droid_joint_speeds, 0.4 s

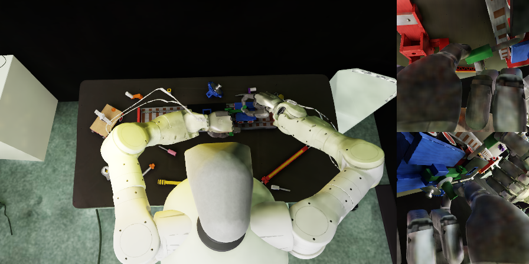R joints 77 -53 -16 81 -67 -15 12, 501 -159 112, 4 75 -66, -100 4 0, 12, tips -28 -87 195, -25 -103 195, -15 -76 100, 4 -80 92, 22 -87 79. L joints 93 -15 -41 76 -108 -32 13, 402 -97 78, -1 -37 -93, 26 -89 36, 15, tips -31 92 191, -30 114 191, -12 79 97, 5 80 91, 24 86 80. Camera 3 52 1301, 32 -1 -95, -7 -100 -1

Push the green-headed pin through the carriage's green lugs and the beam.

[0.00, 0.02, 0.00, 0.02, 0.00, -0.01, -0.04, 1.00, 0.000, 0.000, 0.000, 0.000, 0.000, 0.000, 0.000, 0.000, 0.000, 0.000, 0.000, 0.000, 0.000, 0.000, 0.000, 0.00, 0.00, 0.00, 0.00, 0.00, 0.00, 0.00, 1.00, 0.000, 0.000, 0.000, 0.000, 0.000, 0.000, 0.000, 0.000, 0.000, 0.000, 0.000, 0.000, 0.000, 0.000, 0.000]
